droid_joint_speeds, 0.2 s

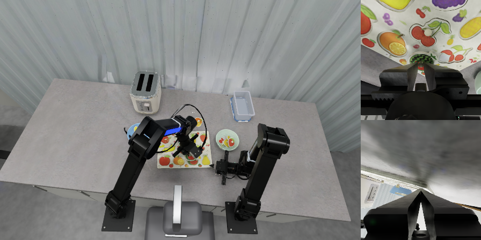R joints -14 127 25 22 -57 -101, 234 -165 18, 28 79 -54, -95 14 -28, 0. L joints -38 132 87 -45 19 99, 287 -40 46, -24 -25 -94, 69 -72 1, 11. Camera -104 19 1037, 52 -1 -86, 2 -100 2

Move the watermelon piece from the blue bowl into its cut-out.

[0.00, 0.01, -0.01, 0.05, -0.01, 0.00, 1.00, -0.05, 0.11, 0.09, 0.01, 0.03, 0.01, 1.00]
